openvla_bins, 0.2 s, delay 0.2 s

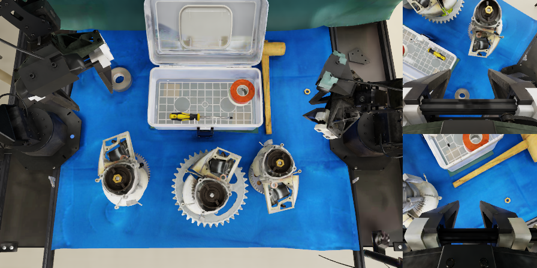R 272 -62 653, -40 3 92, 46 -86 23, 36. L -210 -74 502, 22 55 81, -87 48 -9, 62. Camera 784, 0 -21 -98

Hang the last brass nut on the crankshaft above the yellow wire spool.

135 118 137 126 135 157 147 128 128 128 128 128 128 254
